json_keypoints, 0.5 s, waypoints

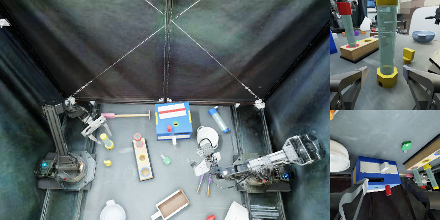R 55 -147 147, 54 51 -67, -57 81 15, 61. L 172 333 53, -70 -71 -10, -71 70 -1, 61. Camera -223 13 1228, 44 -1 -90, 1 -100 2
{"right": {"points": [-10.2, -208.2, 226.7, 77.8, -179.1, 140.5, 31.7, -114.2, 153.0]}, "left": {"points": [256.0, 418.1, 64.4, 143.5, 361.3, 52.0, 200.9, 304.7, 53.0]}}

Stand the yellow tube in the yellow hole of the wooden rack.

{"left": {"points": [233.4, 399.6, 53.6, 120.3, 343.7, 43.0, 177.2, 286.6, 42.8]}}
